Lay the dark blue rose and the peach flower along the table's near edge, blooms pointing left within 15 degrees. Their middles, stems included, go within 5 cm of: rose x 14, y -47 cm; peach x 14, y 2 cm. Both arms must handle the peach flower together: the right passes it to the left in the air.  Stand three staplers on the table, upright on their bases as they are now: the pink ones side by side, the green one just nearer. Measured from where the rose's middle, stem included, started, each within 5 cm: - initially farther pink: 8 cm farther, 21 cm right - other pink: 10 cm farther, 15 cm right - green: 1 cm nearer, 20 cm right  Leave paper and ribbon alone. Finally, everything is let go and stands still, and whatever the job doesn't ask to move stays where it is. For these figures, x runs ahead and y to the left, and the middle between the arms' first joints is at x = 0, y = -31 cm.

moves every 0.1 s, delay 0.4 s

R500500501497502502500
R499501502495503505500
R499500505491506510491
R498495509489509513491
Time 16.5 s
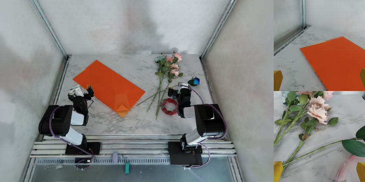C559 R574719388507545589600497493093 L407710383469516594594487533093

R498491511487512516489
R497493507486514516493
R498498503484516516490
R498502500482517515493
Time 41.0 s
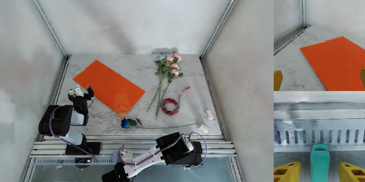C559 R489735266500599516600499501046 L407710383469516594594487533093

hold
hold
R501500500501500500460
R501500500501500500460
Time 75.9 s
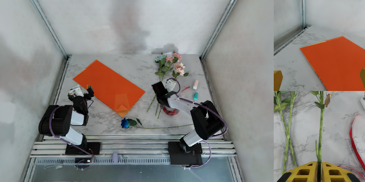C559 R555716380536568564590495456005 L407710383469516594594487533093

R502477505508503499496
R503488502504502499496
R502498500
R501502499
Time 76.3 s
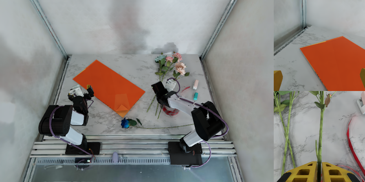C559 R555713380537566566589495455005 L407710383469516594594487533093

R500502500
R500502500
R500502500
R500502500
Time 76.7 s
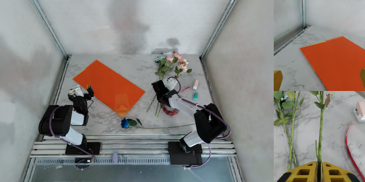C559 R555708381539561569588497453005 L407710383469516594594487533093

R500502500
R500502500
R500502500
R500502500
R495502497499496500496 L506498497497500498500
R490502495499493500496 L512496494494500495500
R481502490499487500496 L523493489489499491490
R474502486498481501496 L530494486484497488490
R469502484499477501496 L533501484478495486489
R466501486500475501496 L531512480472493485494
R464501487501474501496 L528521476468491486490
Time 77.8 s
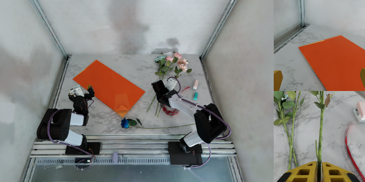C559 R554708380538561569589497454005 L410708382471518594594486531091

R463501488501473502496 L526522472467490487493
R463500489501473502496 L525518471469489488491
R462499489502473502496 L525514471470489489494
R461498489502472502496 L525514472471488490491
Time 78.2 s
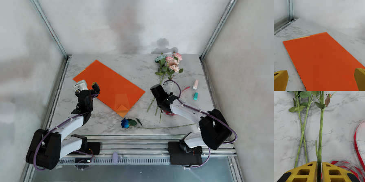C559 R548708374524563574596495472005 L425700381478531592592475530077

R461499488502472503496 L526515472471488490493
R462498489502472503496 L526513472472488491491
R461498489503472503496 L527511473472488491494
R461497489503471504496 L530510474472489490492
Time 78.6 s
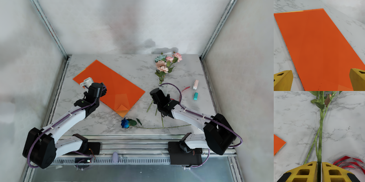C559 R541709370509564576600495492005 L437700377482553583587470538067

R460497488503471504496 L531510474472489490495
R460496489503470504496 L531510474472489491493
R459495489503470505496 L532510475472490492495
R459495489503470505496 L533510476472490493494
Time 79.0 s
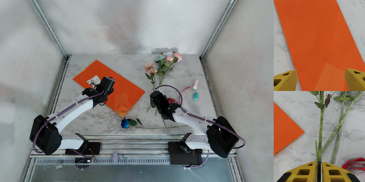C559 R532710366490566575598495518005 L451700373485574565579470553055

R460495489504470505496 L533510476472490493500
R460496489503469505496 L532511477471490494494
R461497490503470504496 L530511477472491495500
R469499492503476504496 L518510477477493498500
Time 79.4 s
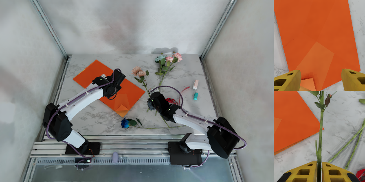C559 R525711363472567569591496541005 L466699372493588548571471564047

R470497494503478504496 L514510476478494499500
R472493497504480505496 L511509477480494500500
R472492499504481506496 L513508481481495500500
R474490501504484506496 L509509481482496502500
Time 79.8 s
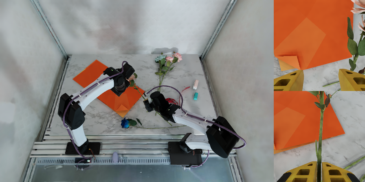C559 R517711359456567560579497561005 L480700372501596530563476574041

R474486503505484507496 L505509480484497503500
R474484504506485508496 L501508481486497504500
R475485504506485508496 L500507481487497504500
R476486504505485508496 L499507482487498504500
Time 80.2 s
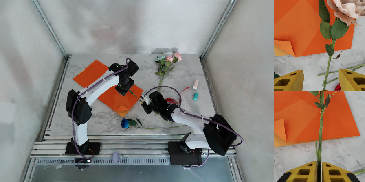C559 R513714357449569551569498572005 L487701371506598518559482579041

R479486505505487507496 L497507483488498505500
R479486505505487508496 L495508483489499505500
R478486504505487508496 L493507483491499506500
R480487504505489507496 L492507483491499506500
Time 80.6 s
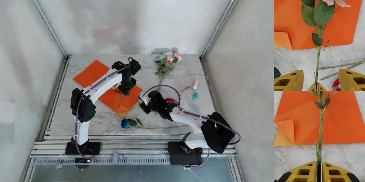C559 R510714356444569546563499578005 L490701370508599513557485581041

R482486504505491507496 L492507484492499506500
R485486505505493507496 L492507484492499506500
R486486505505494507496 L492506486493499506500
R486487505505494507496 L493504488494499505500
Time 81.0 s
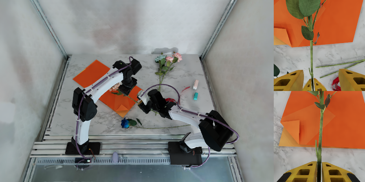C559 R508714356439568541556500583005 L492701370509599510556487582041

R486487505505494507496 L494501492496500503500
R488488505505495506496 L495500495498500502500
R492489505504497505496 L497499498
R495492504503498504496
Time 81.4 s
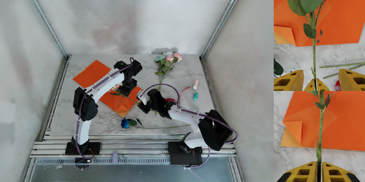C559 R507713356438568540554500584005 L491703368506600506556492582041

R498496502
hold
hold
R501503499
